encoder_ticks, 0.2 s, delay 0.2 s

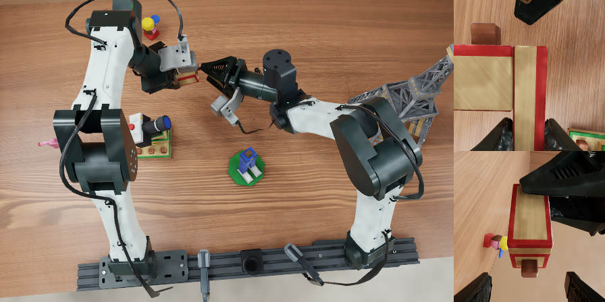R joints 26 117 61 42 -37 -105, 432 70 140, 43 89 -17, -1 20 98, 53. L joints -3 123 107 -71 28 82, 424 153 128, 4 -44 -90, -100 -8 -1, 15. Camera -4 50 883, 31 -1 -95, -7 -100 -1
2349,3383,2740,2530,1623,853,53,2013,3448,3270,1239,2362,2983,15

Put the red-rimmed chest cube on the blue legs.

2361,3408,2771,2527,1636,856,52,2013,3448,3270,1238,2363,2983,0
